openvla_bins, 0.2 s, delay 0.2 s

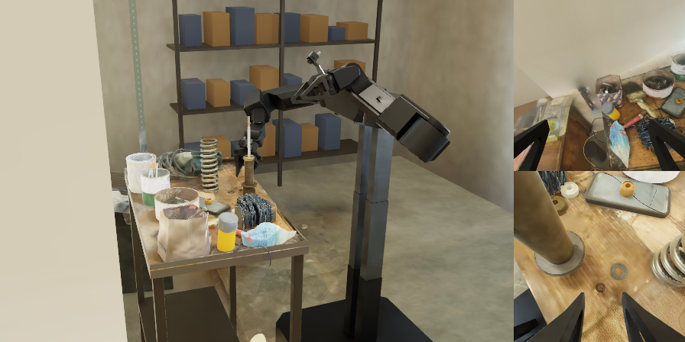R -55 13 2024, -25 90 -35, -94 -14 31, 37. L 125 -211 1543, -88 45 -17, -20 -4 98, 99. Camera 767, 0 -94 -34

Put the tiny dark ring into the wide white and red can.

126 136 126 128 128 128 98 128 128 128 128 128 128 252
